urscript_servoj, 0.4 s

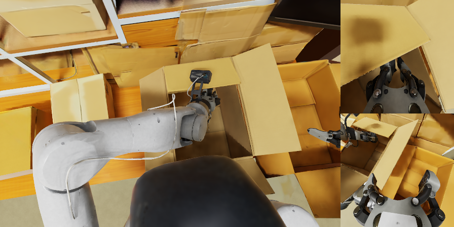R joints 7 48 32 -121 34 -32 65, 253 -449 423, 75 33 -58, 40 -92 -1, 121. L joints -43 -94 32 -99 -91 22 19, 431 -195 269, 57 -57 -60, -40 -82 41, 0. Camera 190 13 950, 27 -4 -96, -16 -99 0
servoj([0.1198, 0.8333, 0.5543, -2.1126, 0.6015, -0.5522, 1.1406]) # right
rq_move(0) # right
servoj([-0.7549, -1.6397, 0.5567, -1.7291, -1.5842, 0.3908, 0.3374]) # left
rq_move(255) # left

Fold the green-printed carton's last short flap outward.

servoj([-0.8572, -1.5425, 0.5366, -1.6047, -1.4708, 0.3888, 0.0734]) # left
